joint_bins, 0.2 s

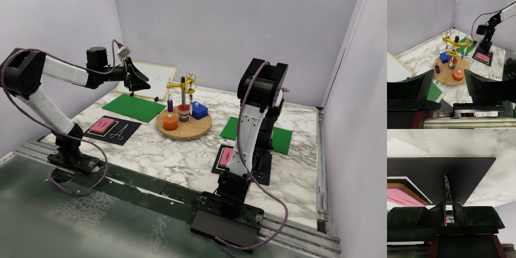R joints -8 108 62 -56 2 -11, 229 -349 15, -21 0 -98, 6 -100 -1, 17. L joints -3 69 33 30 52 0, 331 157 224, 58 -81 -7, -80 -59 9, 87. Camera -473 -370 673, 75 29 -59, 37 -93 0

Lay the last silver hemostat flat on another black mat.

127 127 127 128 128 127 0 128 128 128 128 128 128 255
